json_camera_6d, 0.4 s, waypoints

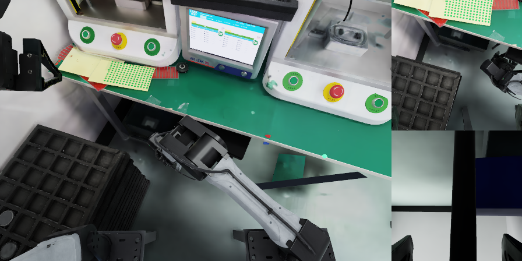R -26 37 877, 39 -34 86, -88 -40 24, 74. L -277 -90 315, -2 -7 100, 100 2 2, 98. Camera 561, 0 -43 -90
{"right": {"position": [-0.026, 0.037, 0.877], "rotation": [-0.267, 0.849, 0.455, -0.883, -0.405, 0.238], "gripper": 0.074}, "left": {"position": [-0.277, -0.090, 0.315], "rotation": [0.017, -0.998, -0.065, 1.000, 0.016, 0.024], "gripper": 0.098}}

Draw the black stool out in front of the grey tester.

{"right": {"position": [-0.029, 0.027, 0.878], "rotation": [-0.295, 0.833, 0.469, -0.880, -0.428, 0.207], "gripper": 0.073}, "left": {"position": [-0.277, -0.090, 0.315], "rotation": [0.017, -0.998, -0.065, 1.000, 0.016, 0.024], "gripper": 0.098}}
